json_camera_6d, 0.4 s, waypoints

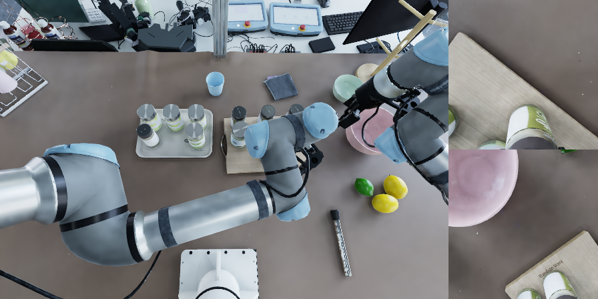R 381 -113 688, -13 27 95, -56 77 -29, 88. L 174 10 747, -11 24 96, -74 63 -24, 57. Camera 814, 1 -34 -94
{"right": {"position": [0.381, -0.113, 0.688], "rotation": [0.816, 0.576, -0.054, -0.565, 0.772, -0.293], "gripper": 0.088}, "left": {"position": [0.174, 0.010, 0.747], "rotation": [0.662, 0.741, -0.113, -0.742, 0.626, -0.241], "gripper": 0.057}}

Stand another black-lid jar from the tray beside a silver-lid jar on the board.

{"right": {"position": [0.381, -0.113, 0.689], "rotation": [0.814, 0.578, -0.053, -0.566, 0.770, -0.294], "gripper": 0.088}, "left": {"position": [0.175, 0.009, 0.748], "rotation": [0.658, 0.744, -0.113, -0.745, 0.622, -0.241], "gripper": 0.071}}
